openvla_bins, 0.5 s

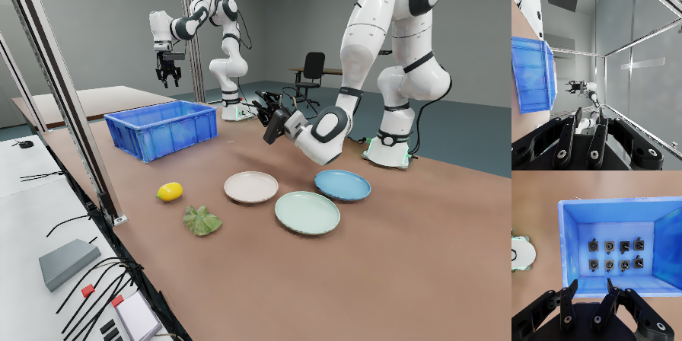R -481 -482 1264, 3 89 46, -61 38 -70, 67. L 5 -268 817, -68 -66 32, 32 -65 -69, 40. Camera 479, 0 -87 -49

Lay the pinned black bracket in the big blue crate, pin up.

128 127 127 128 128 127 190 128 128 128 128 128 128 114
